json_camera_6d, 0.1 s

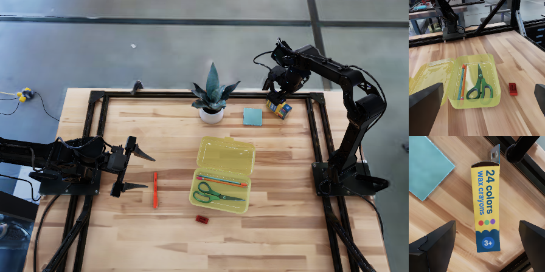R 308 -148 1106, -1 42 91, 75 -59 28, 54. L -176 114 880, 94 27 19, -20 93 -32, 80. Camera 1046, 1 -42 -91
{"right": {"position": [0.308, -0.148, 1.106], "rotation": [-0.657, -0.688, 0.308, 0.754, -0.594, 0.283], "gripper": 0.054}, "left": {"position": [-0.176, 0.114, 0.880], "rotation": [0.266, -0.264, -0.927, -0.202, 0.925, -0.321], "gripper": 0.080}}

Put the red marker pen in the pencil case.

{"right": {"position": [0.308, -0.149, 1.106], "rotation": [-0.657, -0.688, 0.308, 0.754, -0.593, 0.282], "gripper": 0.055}, "left": {"position": [-0.169, 0.122, 0.900], "rotation": [0.398, -0.014, -0.917, -0.321, 0.935, -0.153], "gripper": 0.080}}
